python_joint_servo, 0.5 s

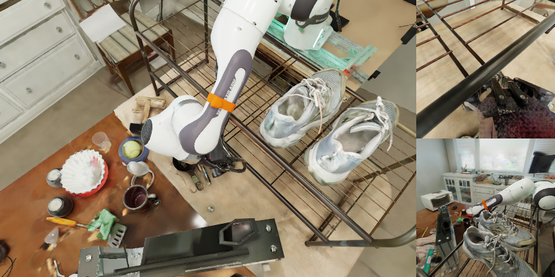R joints 9 72 -5 -60 33 97 31, 590 196 36, -53 43 -73, 64 77 -1, 17. Camera 833 361 790, -30 -35 -89, -75 66 -1
arm.servo_j([0.159, 1.252, -0.079, -1.052, 0.582, 1.693, 0.539])
arm.gripper.move(0.017)

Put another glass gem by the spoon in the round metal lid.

arm.servo_j([0.160, 1.241, -0.074, -1.078, 0.589, 1.702, 0.531])
arm.gripper.move(0.000)
